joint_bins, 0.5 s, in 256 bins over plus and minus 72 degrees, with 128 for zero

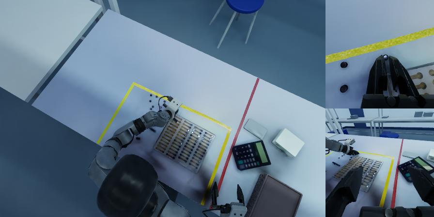R joints 15 -16 -71 -39 24 49 81, 168 -276 197, 88 40 -25, 39 -92 -7, 80. L joints -49 20 -31 22 -53 47 31, 397 49 12, 68 -15 -72, -21 -98 1, 9. Camera 104 -38 964, 26 15 -95, 50 -87 0

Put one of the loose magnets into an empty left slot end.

128 128 128 128 128 128 128 255 127 130 129 120 125 136 129 14
